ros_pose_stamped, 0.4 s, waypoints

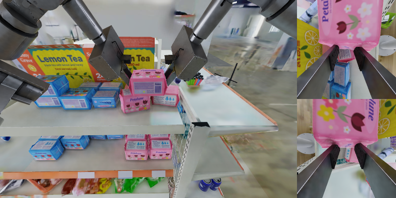R 503 -74 532, 35 36 -86, 93 0 38, 31. L 506 75 533, 35 -37 -86, -93 -1 -37, 31. Base. Head 0 33. Camera 55 0 732, 84 0 -55, 0 -100 0
right_pose: {position: {x: 0.5030, y: -0.0735, z: 0.5322}, orientation: {x: 0.658, y: 0.706, z: 0.261, w: 0.005}}
right_gripper: {position: 0.0309}
left_pose: {position: {x: 0.5058, y: 0.0754, z: 0.5327}, orientation: {x: -0.661, y: 0.702, z: -0.264, w: 0.002}}
left_gripper: {position: 0.0313}
base: {forward: 0.0000, left: 0.0000, turn_left: 0.000}
head: {pan: 0.000, tilt: 0.576}

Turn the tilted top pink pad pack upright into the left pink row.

right_gripper: {position: 0.0304}
left_pose: {position: {x: 0.5056, y: 0.0751, z: 0.5330}, orientation: {x: -0.660, y: 0.703, z: -0.267, w: 0.000}}
left_gripper: {position: 0.0303}
base: {forward: -0.0189, left: 0.0051, turn_left: 0.000}
head: {pan: 0.000, tilt: 0.569}
